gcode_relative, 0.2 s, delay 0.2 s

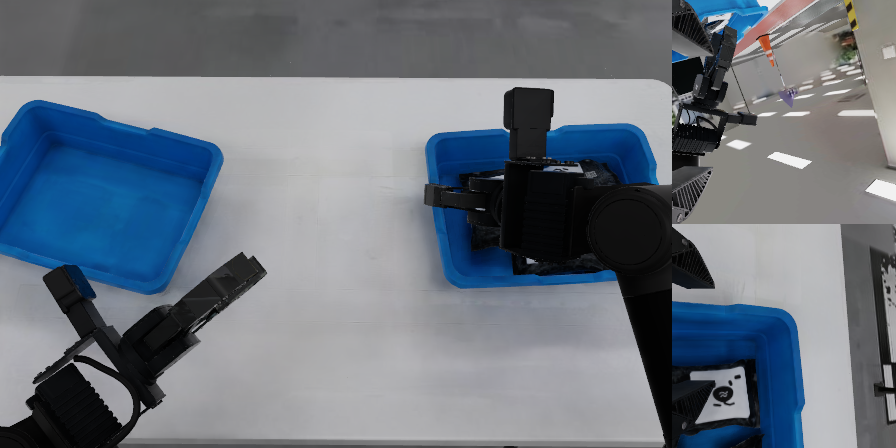R 579 -168 93, 55 21 -81, 12 -98 -17, 82. L 410 72 226, 63 -74 24, -39 -4 92, 96. Camera 129 -21 845, 46 2 -89, 5 -100 0

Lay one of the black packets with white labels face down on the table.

T1 G91 G1 X-3.0 Y-15.4 Z-4.3 A-1.2 B-0.2 C0.2 S81.9
T2 G91 G1 X0.0 Y0.0 Z0.0 A0.0 B0.0 C0.0 S95.8
